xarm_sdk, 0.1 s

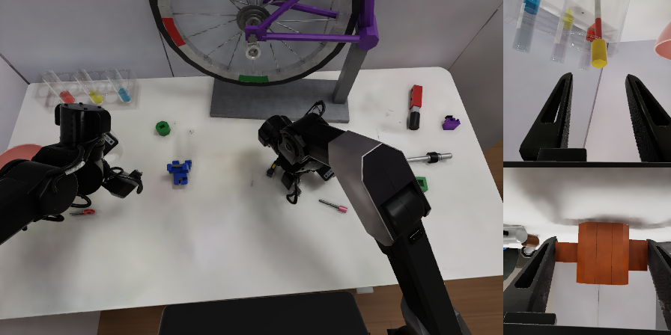R 415 -218 24, 34 -62 -71, 87 50 -2, 71. L 413 300 155, 68 36 -64, -61 76 -22, 47. Camera 87 -3 696, 42 -3 -91, -7 -100 0
right.set_servo_cartesian([414.8, -217.8, 23.6, -178.3, 45.0, 121.0])
right.set_gripper_position(613)
left.set_servo_cartesian([413.2, 300.0, 154.8, -161.1, 47.7, -127.0])
left.set_gripper_position(405)

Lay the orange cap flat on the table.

right.set_servo_cartesian([416.0, -216.1, 48.6, -180.7, 43.8, 117.9])
right.set_gripper_position(259)
left.set_servo_cartesian([413.3, 299.9, 154.7, -161.3, 47.7, -127.1])
left.set_gripper_position(408)
